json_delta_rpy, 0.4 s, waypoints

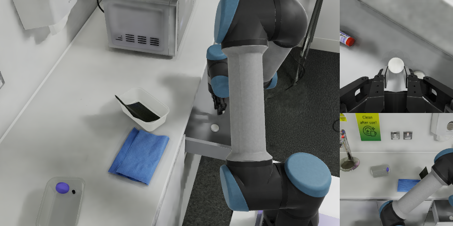R 323 -481 -131, -9 -5 -99, -56 83 1, 26. Camera 128 665 1041, 23 -65 -72, -94 -33 0

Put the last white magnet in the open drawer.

{"arm": {"position": {"x": -0.1, "y": -1.6, "z": -34.3}, "rotation": {"roll": -0.3, "pitch": -0.1, "yaw": 0.1}, "grip": 0.05}}
